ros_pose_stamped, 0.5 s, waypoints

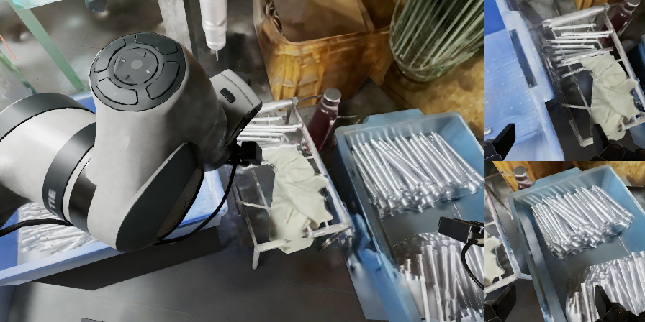R 344 -367 214, 47 2 -88, -4 -100 -4, 89. L 390 75 239, 28 -7 -96, 6 -99 8, 89. Camera 151 1 745, 44 6 -90, 15 -99 0
right_pose: {position: {x: 0.3442, y: -0.3668, z: 0.2143}, orientation: {x: -0.970, y: 0.026, z: -0.243, w: 0.015}}
right_gripper: {position: 0.0886}
left_pose: {position: {x: 0.3905, y: 0.0747, z: 0.2386}, orientation: {x: 0.989, y: 0.034, z: 0.139, w: 0.038}}
left_gripper: {position: 0.0892}

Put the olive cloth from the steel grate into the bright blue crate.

left_pose: {position: {x: 0.4315, y: -0.0607, z: 0.1786}, orientation: {x: 0.997, y: 0.068, z: 0.041, w: 0.018}}
